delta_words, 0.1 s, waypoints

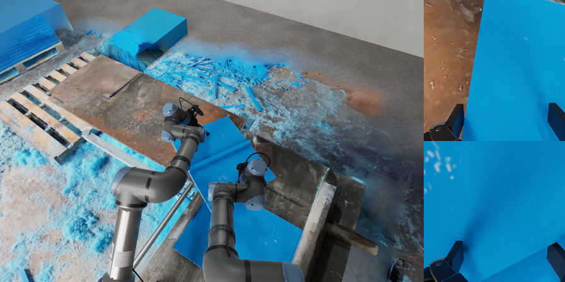R 122 1140 468, -20 98 2, 97 20 -10, 87. L -43 1140 875, 56 81 18, 56 -22 -80, 86. Camera 1216, 0 82 57, 100 0 0

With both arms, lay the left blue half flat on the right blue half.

R left 5 up 4 near 10 tipaway 1 cw 2 close 1 L right 20 up 6 near 11 cw 3 tipright 1 close 1
